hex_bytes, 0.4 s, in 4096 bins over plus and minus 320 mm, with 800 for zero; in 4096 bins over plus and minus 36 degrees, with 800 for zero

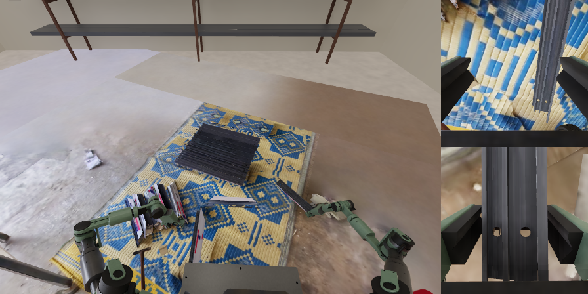R 656 1358 655, -2 92 38, 82 -20 53, 55. L -295 1236 495, 19 98 -1, 98 -19 -4, 74. Camera 1418, -1 72 70, 100 1 0

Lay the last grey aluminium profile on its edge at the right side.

81A64B7D48857388D5CEC80080080080080080000C
